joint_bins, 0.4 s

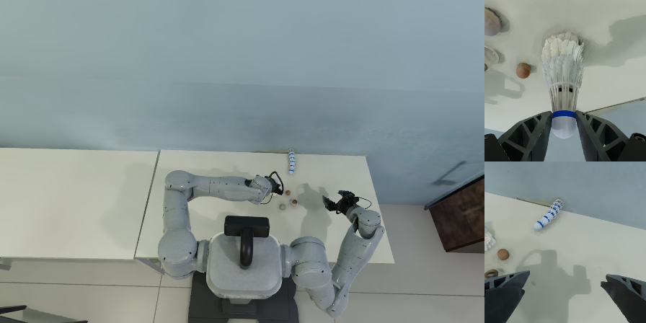R joints -110 -67 138 -114 -3 38 70, 362 -415 133, 76 28 -58, 36 -93 2, 79. L joints 16 -73 6 -103 68 -22 -60, 429 -144 111, 54 -38 -75, 57 82 0, 22. Camera -156 17 1245, 52 1 -85, 5 -100 2

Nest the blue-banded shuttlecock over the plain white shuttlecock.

128 128 128 128 128 128 128 255 129 128 129 129 129 129 129 35
